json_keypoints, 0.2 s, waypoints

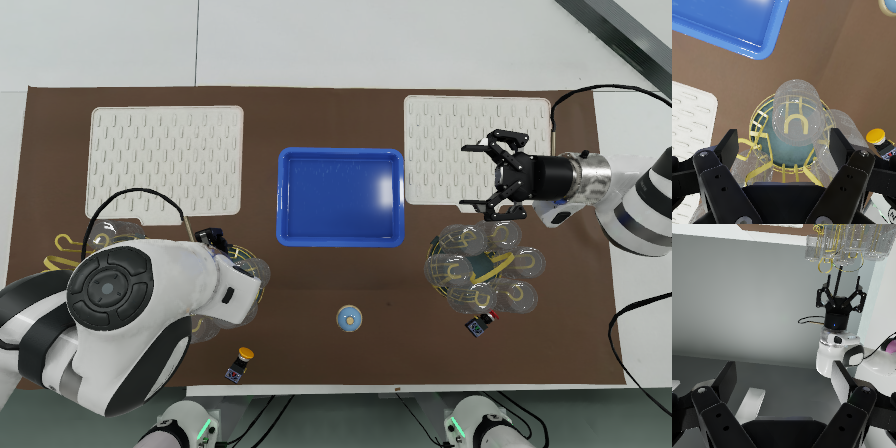R 591 -221 334, 5 100 0, -99 5 -9, 87. L 437 182 235, 3 -1 -100, -95 -31 -3, 81. Camera 449 -1 856, 12 -2 -99, -1 -100 2
{"right": {"points": [585.0, -341.1, 333.3, 644.2, -223.8, 338.6, 537.4, -218.7, 328.8]}, "left": {"points": [433.5, 183.4, 355.0, 389.8, 166.2, 233.7, 485.2, 197.9, 236.5]}}

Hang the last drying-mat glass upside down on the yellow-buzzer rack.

{"right": {"points": [585.0, -341.1, 333.3, 644.2, -223.8, 338.6, 537.2, -218.7, 328.8]}, "left": {"points": [477.3, 219.1, 401.3, 427.8, 187.0, 283.8, 530.5, 219.1, 281.0]}}
